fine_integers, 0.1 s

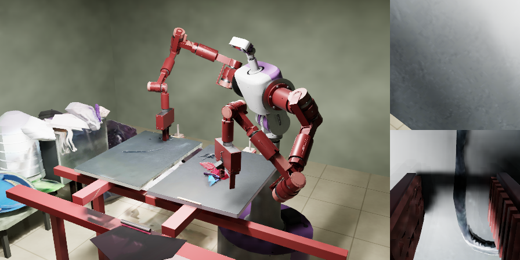R 434 -301 16, 0 1 -100, -63 -78 -1, 27. L 372 407 78, -2 -1 -100, 0 -100 1, 92. Camera 973 1679 810, -32 -88 -34, -94 34 0
43439,-30118,1569,-29581,10397,-31,2730,37156,40662,7792,31342,-61,-299,9200

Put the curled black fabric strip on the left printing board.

43471,-30067,1176,-29576,10414,-50,2021,36986,40773,7705,31350,-80,-315,9200
